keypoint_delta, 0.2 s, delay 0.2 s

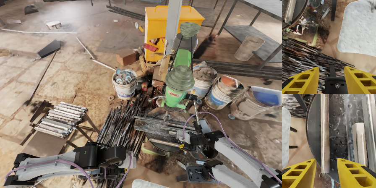R 265 766 215, -49 86 11, 21 0 98, 34. L -72 687 91, 49 87 1, 2 0 -100, 39. Camera 870, 1 78 62, 100 -1 0

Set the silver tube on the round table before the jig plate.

R505488496500500488500503497 L500500500500500496500500505
